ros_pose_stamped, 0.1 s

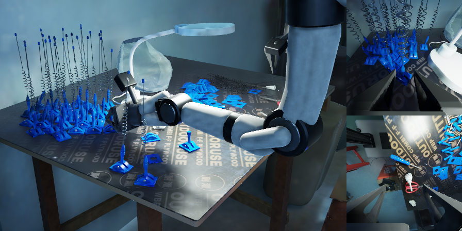R 314 -177 147, 4 0 -100, 100 1 4, 89. L 614 192 44, 94 0 -35, 0 -100 0, 41. Camera -210 805 486, 64 -65 -40, -71 -70 -1
right_pose: {position: {x: 0.3142, y: -0.1767, z: 0.1466}, orientation: {x: 0.705, y: 0.709, z: 0.012, w: 0.013}}
right_gripper: {position: 0.0888}
left_pose: {position: {x: 0.6145, y: 0.1923, z: 0.0444}, orientation: {x: 0.821, y: 0.000, z: 0.570, w: 0.001}}
left_gripper: {position: 0.0409}

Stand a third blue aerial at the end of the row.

left_pose: {position: {x: 0.6286, y: 0.1933, z: 0.0433}, orientation: {x: 0.819, y: -0.002, z: 0.573, w: 0.004}}
left_gripper: {position: 0.0359}
